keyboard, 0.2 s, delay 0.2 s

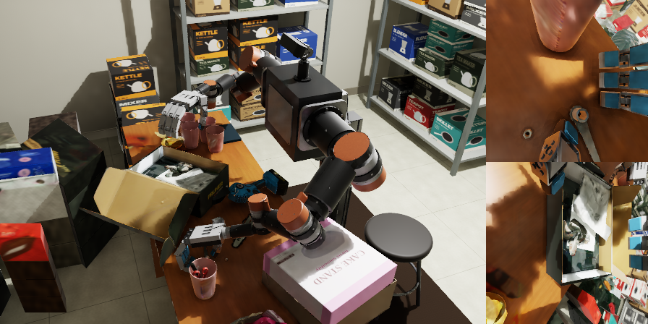R -243 1054 1811, 0 99 -16, 87 7 49, 126, tips -101 -38 149, -153 -186 136, -124 -205 133, -97 -224 130. L -144 1282 1225, 12 96 -26, -92 1 -39, 55, tips -101 61 138, -109 131 141, -79 143 138, -51 156 134. Camera 1305, 0 56 83, 100 0 0

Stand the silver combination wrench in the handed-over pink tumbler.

R> z2 L> a4 f5 w1 x38 thumb 1 5 -3 index 9 -14 -9 middle 8 -14 -10 ring 7 -14 -11
